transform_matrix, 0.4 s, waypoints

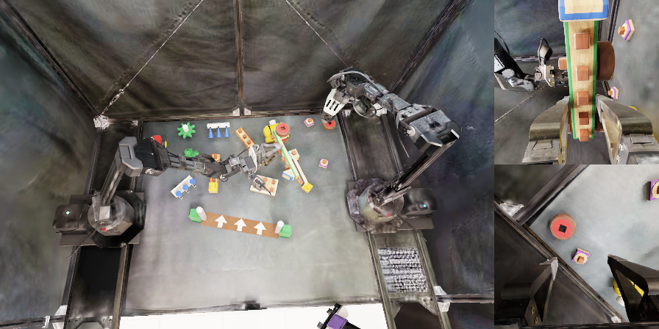R 341 -330 115, 2 1 -100, -80 60 -1, 64. L 194 -126 127, 31 -95 -3, 0 4 -100, 31. Camera -276 10 1033, 42 -2 -91, -5 -100 0
right matrix: -0.598 -0.802 0.019 0.341 -0.802 0.598 0.013 -0.330 -0.022 -0.008 -1.000 0.115; gripper: 0.064
left matrix: -0.950 -0.001 0.313 0.194 -0.313 0.035 -0.949 -0.126 -0.010 -0.999 -0.034 0.127; gripper: 0.031

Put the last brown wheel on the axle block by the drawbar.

right matrix: -0.802 -0.598 0.002 0.362 -0.598 0.802 0.004 -0.363 -0.004 0.002 -1.000 0.074; gripper: 0.065
left matrix: -0.950 0.000 0.312 0.194 -0.312 0.037 -0.949 -0.126 -0.012 -0.999 -0.035 0.127; gripper: 0.000
